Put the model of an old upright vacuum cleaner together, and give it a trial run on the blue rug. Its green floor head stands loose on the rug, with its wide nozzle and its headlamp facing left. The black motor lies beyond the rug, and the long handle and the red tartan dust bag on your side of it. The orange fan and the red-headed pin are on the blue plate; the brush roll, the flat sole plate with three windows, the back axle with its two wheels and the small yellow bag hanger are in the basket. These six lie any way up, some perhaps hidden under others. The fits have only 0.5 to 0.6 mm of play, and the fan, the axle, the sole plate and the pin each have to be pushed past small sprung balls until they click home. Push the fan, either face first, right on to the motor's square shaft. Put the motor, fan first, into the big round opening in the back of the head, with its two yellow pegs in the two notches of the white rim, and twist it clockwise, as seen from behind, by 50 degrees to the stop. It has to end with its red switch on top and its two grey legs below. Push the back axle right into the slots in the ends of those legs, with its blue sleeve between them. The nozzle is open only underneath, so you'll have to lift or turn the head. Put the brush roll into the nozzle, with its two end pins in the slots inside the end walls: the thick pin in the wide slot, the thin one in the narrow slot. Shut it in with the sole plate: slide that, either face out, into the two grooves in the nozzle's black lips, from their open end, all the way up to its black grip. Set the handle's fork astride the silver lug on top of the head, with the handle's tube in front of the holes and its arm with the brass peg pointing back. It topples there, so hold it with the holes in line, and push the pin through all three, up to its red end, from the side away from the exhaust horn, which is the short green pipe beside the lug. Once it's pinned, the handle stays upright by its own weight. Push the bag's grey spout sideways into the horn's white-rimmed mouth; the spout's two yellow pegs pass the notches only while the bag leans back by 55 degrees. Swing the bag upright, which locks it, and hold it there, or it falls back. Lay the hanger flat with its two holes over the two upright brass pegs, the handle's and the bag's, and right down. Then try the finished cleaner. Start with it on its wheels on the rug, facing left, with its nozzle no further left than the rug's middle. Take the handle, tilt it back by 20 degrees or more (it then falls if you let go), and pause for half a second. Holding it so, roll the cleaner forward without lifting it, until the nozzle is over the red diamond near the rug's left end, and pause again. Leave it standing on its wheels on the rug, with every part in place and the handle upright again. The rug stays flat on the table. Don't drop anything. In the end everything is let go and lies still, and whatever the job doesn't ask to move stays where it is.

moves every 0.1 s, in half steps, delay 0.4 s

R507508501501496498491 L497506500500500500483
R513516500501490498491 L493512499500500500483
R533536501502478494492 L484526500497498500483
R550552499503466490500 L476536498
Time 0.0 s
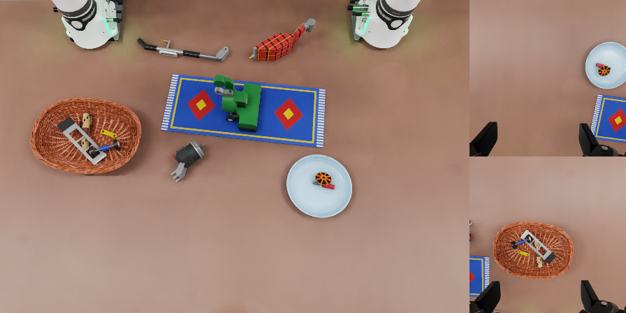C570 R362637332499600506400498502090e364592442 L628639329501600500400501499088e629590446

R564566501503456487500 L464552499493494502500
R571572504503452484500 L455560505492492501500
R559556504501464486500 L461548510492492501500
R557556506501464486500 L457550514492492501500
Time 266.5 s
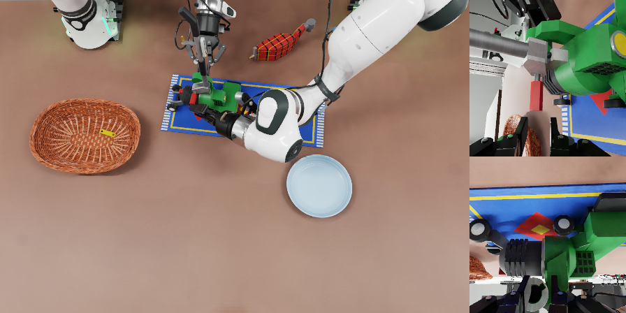C570 R470736404488551415599501486027e407614424 L465732373425539553542590493028e593636396

hold
hold
hold
hold
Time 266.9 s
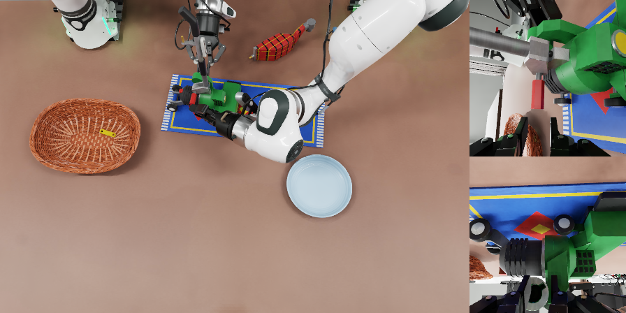C570 R470735404488551415599501486027e407614424 L465731372424539552542591493028e594636396

hold
hold
R496500499 L500500500500498500472
R493500496500502500500 L500500500500498500472
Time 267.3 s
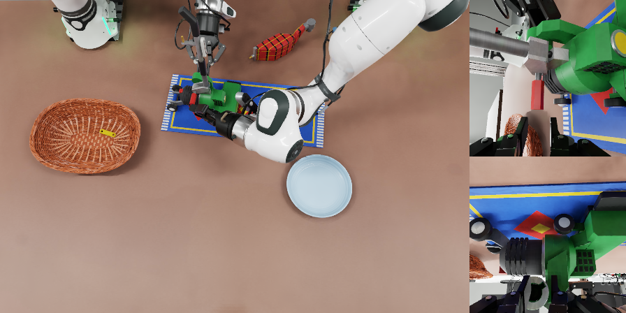C570 R470735404488551415599501486027e407614424 L465731372424539553542591493028e594636396

R490500497 L499500502500500500472
R487500494500504500500 L496502505500500500488
R484498495 L491502508500502500500
R484498495500506500500 L486502511500504500500e478502511
R485498496 L483502515e476502514
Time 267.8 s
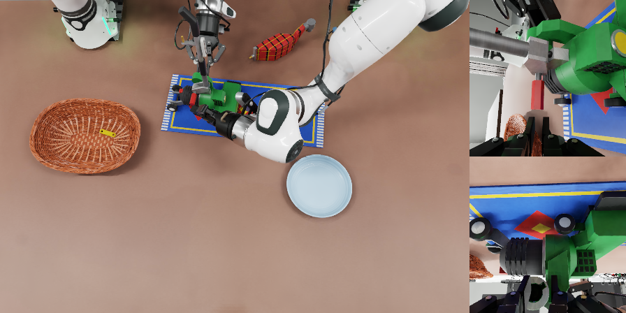C570 R470735404488550415599501486027e407614424 L465731372424539553542591493006e594636396

R488498496 L482502519500506497500
R493498496 L485500516
R494496498 L490498512
R494496498 L494496513
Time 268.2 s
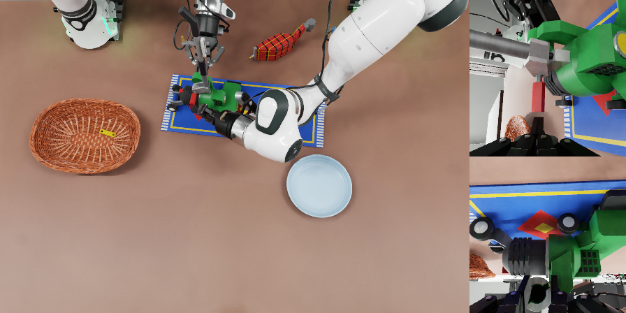C570 R469736403486550415599502485027e407614424 L464731373424538553541591493000e593636396

R494496498 L496496517
R497496497 L498496522
R497496497 L498498522
R497496497 L499498520e481484520
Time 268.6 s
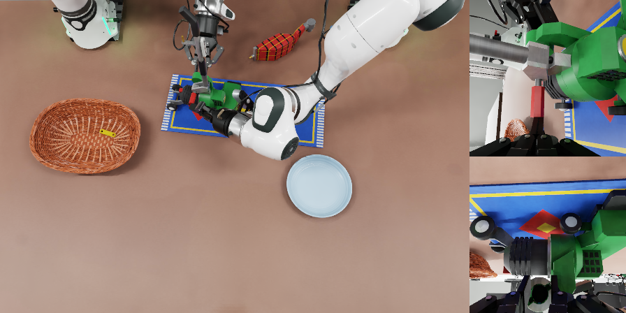C570 R468736403485550415599502484027e407614424 L463732375425539554541591492000e592636397

R497496497 L502498517e484484520
R498496496 L502498517
R500496497 L503494518
R500496497 L503492518
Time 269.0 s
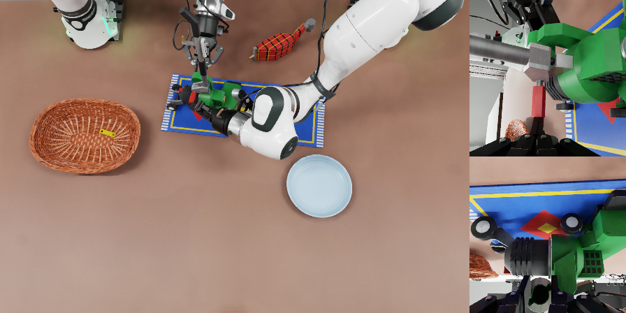C570 R468736403485550415599502483027e407614424 L462732376425538554541591493000e591636397

R500496497 L503492515
L503494513
L502496510
L505500504
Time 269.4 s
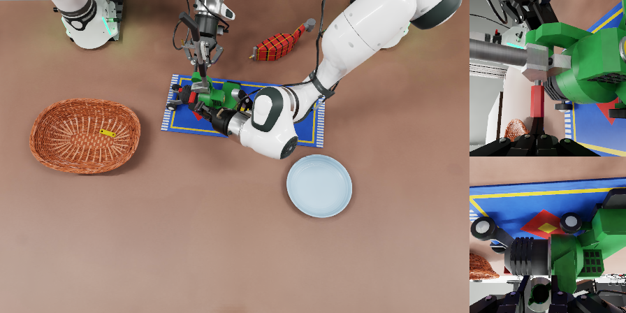C570 R468736403484551415598501483027e407614424 L462733376425538554541591493000e590636398

L505502504
L505502504
L503502503
L503500503
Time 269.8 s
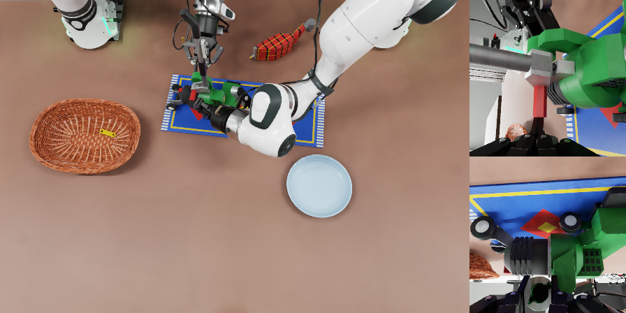C570 R468735403485551415598501483027e407614424 L462732378426540555542590491000e589634400

L503500503
L503500503
L503500503
L503500503
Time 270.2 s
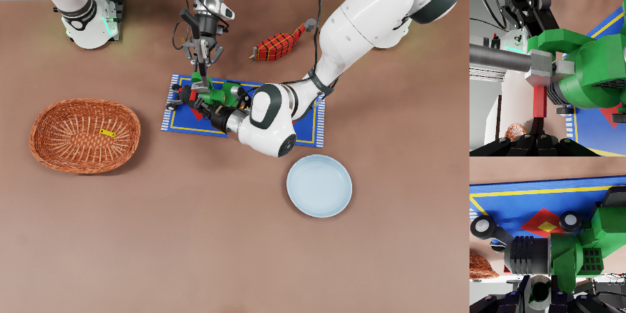C570 R467735403485551415599501483027e407614424 L462732378426540554542590491000e589634400

L503500503
L503500503
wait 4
R500498503 L498500496500500500540
R501496508 L499500489500500500540
R504490521 L512490476500500500540
R505482532 L525480463499500502539
R506476543 L547464448497498500526
R505474553501502498500 L565450442496498499513
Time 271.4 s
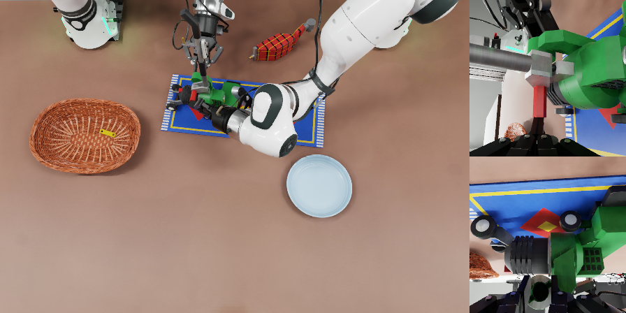C570 R467735403485551415599501483027e407614424 L462732378426539554542590492006e589634399

R503476557504504498500 L577444447e537444518
R498478553505506494500 L584442455491500498500e537436525
R494480549508510491500 L584444463487500500500
R490484544509512489500 L569452469486500501500
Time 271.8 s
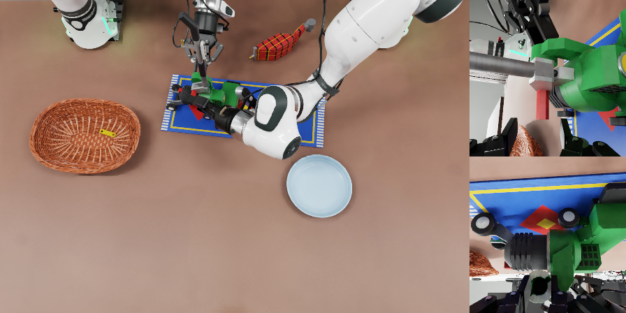C570 R468733404485550415599500483027e406613425 L466729377426537556541591494051e592632399

R482486537514516483500 L561464482475506505500
R477490535519520477500 L555474493467514509500
R472490531521524474500 L549486504457522511500
R469486529521526471500 L544492510451526512500
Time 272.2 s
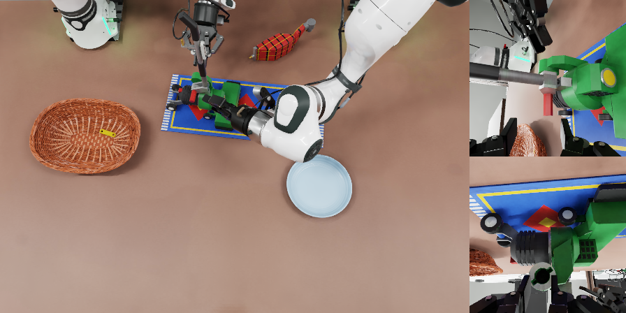C570 R468729409485551415598498481027e405610427 L478721374427538557542591493051e598624402

R470484530521528471500 L541494513449528512500
R472484531521530471500 L540496512447530514500
R475482531520530472500 L536498509447530514500
R476482532520530472500 L533498507446532515500
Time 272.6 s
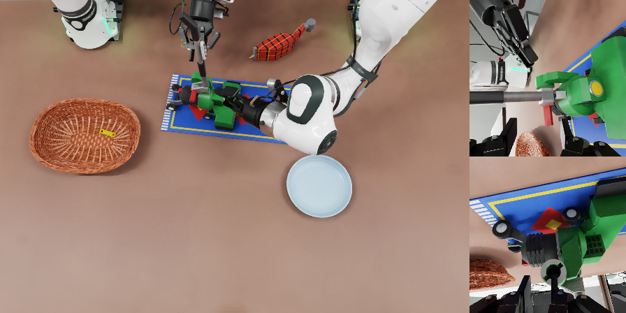C570 R464728412482559421596491472027e399606428 L486718377430542558537590479051e602616406

R479482532520532472500 L529498506446532515500
R482482532520532472500e440480508 L526498506448534517500
R485482531520534472500e441490490 L525496507449534515500
R486480533520534472500 L525496507450536516500
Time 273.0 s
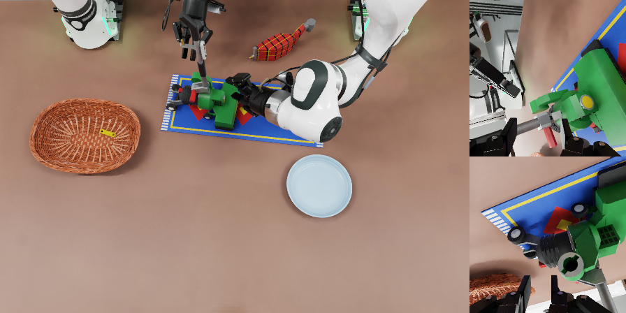C570 R459726413480568430589483457027e389601430 L494718384437550560526586456051e603611412

R489478532520536472500 L523494506450536516500
R492478538523536472500 L523494506450538516500
R496480543527538473500 L522492505452540518500
R497478544530538473500 L521492506453540516500
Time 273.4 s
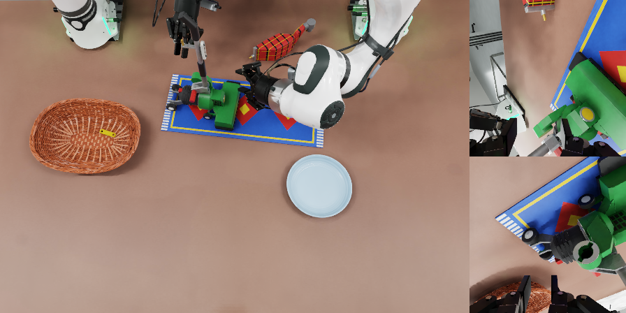C570 R453724414477575438579477443027e380598431 L500718391445558560510576436051e605606417

R497476544530540473500 L519492505455542517500
R494472542530540473500 L519490505455542517500
R494468542529542474500 L516490505456544519500
R494466542527542476500 L516488505456544519500
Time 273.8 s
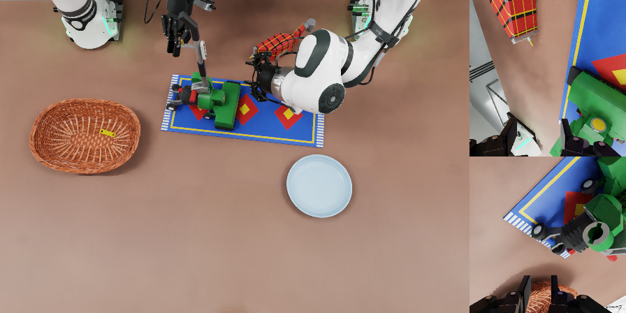C570 R447722415474580445567473430027e372598429 L506719398453565560490563423051e607602423

R496462540527542476500 L516488505459546518500
R494462539526542477500 L516486505459546518500
R494460539526542477500 L513486506462548518500
R494460536526542480500 L512486504462548518500
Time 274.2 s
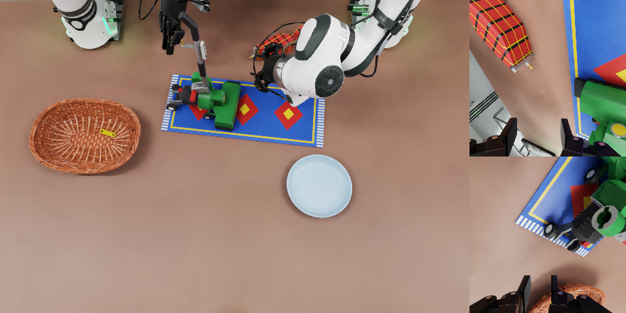C570 R443721417473586457550475417027e363600423 L513720404462571559468550419051e608598429

R494458536526542480500 L511484506464548519500
R495456535525542482500 L509484508465550518500
R495454535525544482500 L509484508466552519500
R493454533524544483500 L508482506468552518500
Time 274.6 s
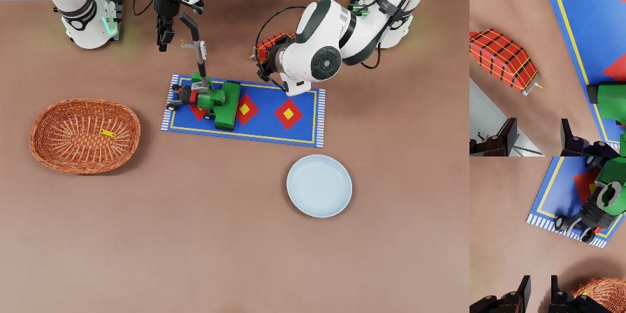C570 R438719419471591470532479407027e355603419 L519720411472577557446536424051e610595436

R495454532524544483500 L506480508469552519500
R493454531523542485500 L506480508472554518500
R489458520521538484500 L505478509474554520500
R485462509520536482500 L506478512475556518500
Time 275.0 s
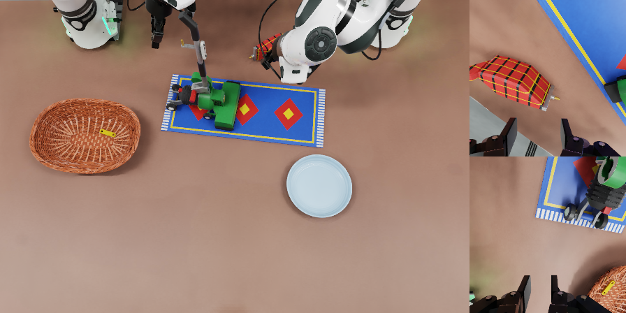C570 R434717421470594483512486402027e346607417 L525721417481582554427525437051e611593443

R477474487515530479500 L506476512478556518500
R470482470513524475500 L504474514479558516500
R467490455508518471500 L503472513482556516500
R470496442502512468500 L500472513485554516500
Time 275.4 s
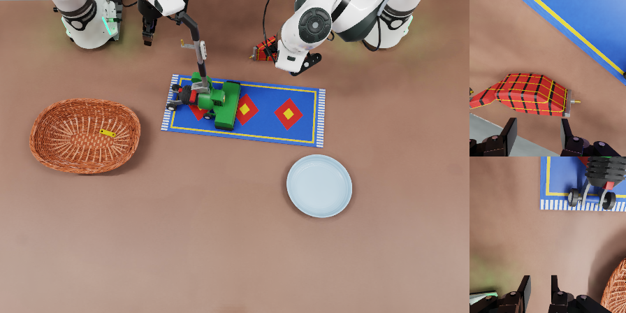C570 R429716422470595494493492401027e338610417 L531722423491586550412516456051e612591449

R484492450502506468500 L491472505486544514500
R489496447502504468500 L491472505489542514500
R490500440501502467500 L492472506489546514500
R496498445501500470500e414584517 L487472503489540514500
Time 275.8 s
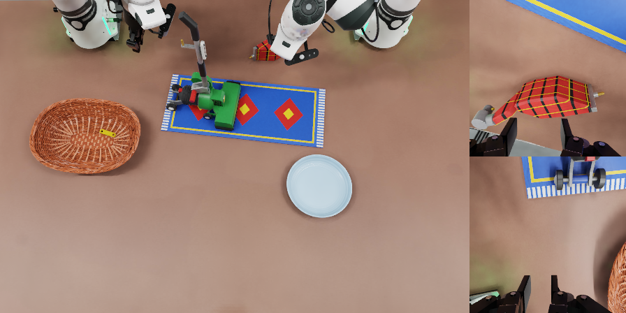C570 R420717417474597500480495402027e326615419 L537722429500589546402511481051e614590455

R491500441500502469500e412588526 L488472506489542514500
R489500437498502467500 L488472508491546514500
R496498442500502469500 L485470506491542514500
R491498438500502469500 L484470507491544514500
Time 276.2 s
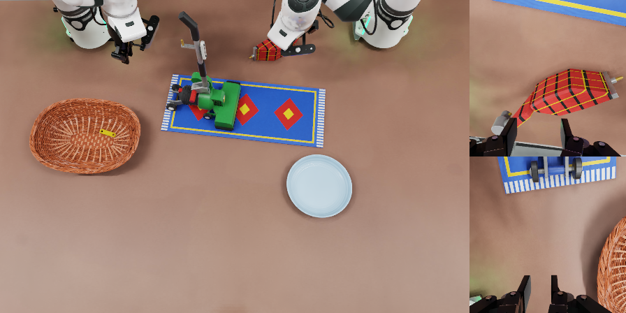C570 R412721409481598500477495403027e312622425 L542722434508590543400508500051e616590460

R487500430498502467500 L487470510494546513500
R493498435497502469500 L484472507494542513500
R489500431497504469500 L484472510494544513500
R487500427495504468500 L486472511496546512500
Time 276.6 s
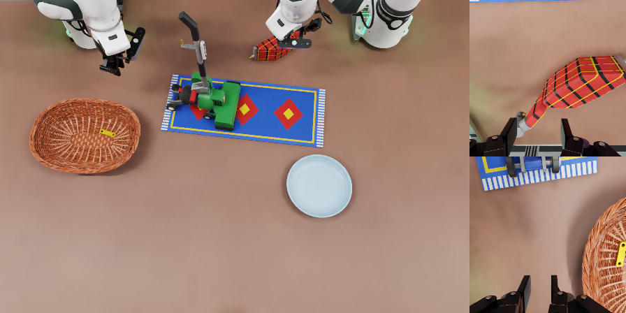C570 R406724401488599499475496403027e303628431 L546722438514591540402507519051e617590464

R492498434496502471500 L481470510496542512500
R487500427496502471500 L481470513497544513500
R483500419494504469500 L483470515497548513500
R488496423494504472500 L481472510498542512500
